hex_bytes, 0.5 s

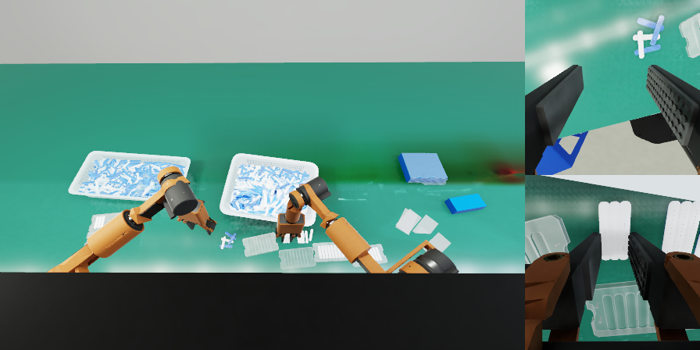R 89 930 303, 0 100 0, 100 0 -1, 23. L -204 790 290, 0 100 0, 95 0 -30, 54. Base. Camera 944, 0 85 53, 100 0 0

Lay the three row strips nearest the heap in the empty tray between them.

7D07856D17EF7F7A87B66800800800800800800429800800800
